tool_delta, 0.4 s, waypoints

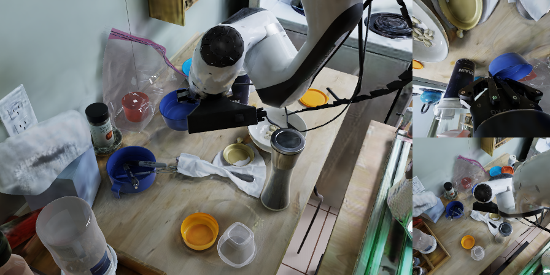R -5 629 740, -10 82 57, -98 1 -19, 5. Camera 713, 1 71 70, 100 -1 0

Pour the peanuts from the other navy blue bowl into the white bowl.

R500500495499501500495
